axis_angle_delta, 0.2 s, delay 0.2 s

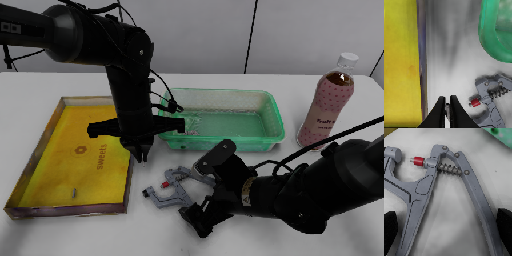R 288 -24 15, 46 52 -72, 74 -67 -1, 98. L 344 95 67, 0 0 -100, 9 -100 0, 3. Camera 15 2 445, 73 0 -68, 1 -100 1

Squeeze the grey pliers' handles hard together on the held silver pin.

right position: 0.0 0.0 0.0; gripper: 9.9
left position: -0.6 -1.3 -2.7; rotation: 0.07 0.05 1.00 12.4; gripper: 0.0
